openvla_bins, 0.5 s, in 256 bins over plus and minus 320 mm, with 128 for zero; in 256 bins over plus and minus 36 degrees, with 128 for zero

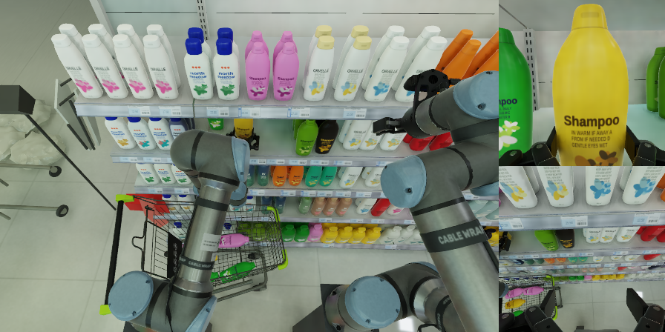R 381 -88 751, 3 7 100, 100 4 -4, 88. L -23 -159 1227, 9 -83 55, 100 7 -6, 75. Camera 1001, -1 -55 -83

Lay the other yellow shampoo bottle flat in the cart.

128 128 128 128 128 128 255 128 129 122 129 129 128 104
